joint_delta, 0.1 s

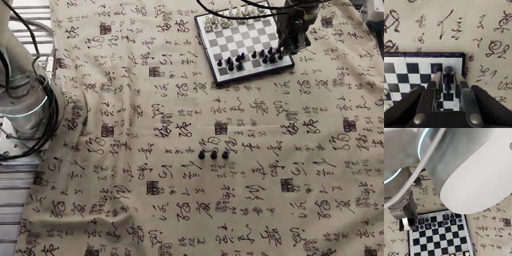R joints 19 -33 7 109 -6 51 15, 584 162 55, 0 0 -100, 25 -97 0, 18. Camera 357 -353 836, -1 37 -93, 100 -1 -1

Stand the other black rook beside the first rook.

R502491498504498511502501
